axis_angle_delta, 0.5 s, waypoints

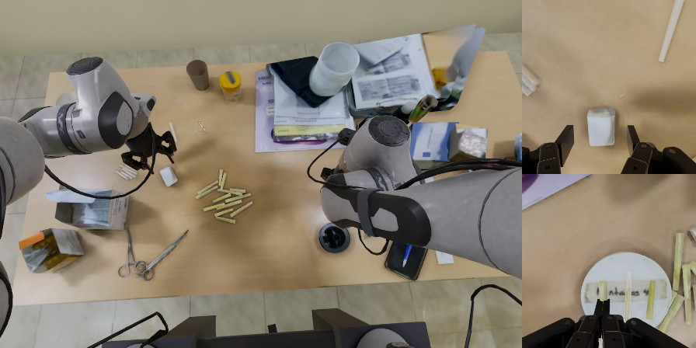R 439 -243 39, -3 0 -100, -43 -90 1, 3. L 536 261 49, -22 -11 -97, 45 -89 0, 60. Camera 235 -11 839, 31 -2 -95, -6 -100 0

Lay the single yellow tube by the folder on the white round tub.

right position: 0.2 -0.1 -0.3; rotation: 0.08 -0.85 -0.52 1.7; gripper: 0.0
left position: 0.1 0.2 -0.9; rotation: -0.25 0.61 0.75 1.1; gripper: 6.0
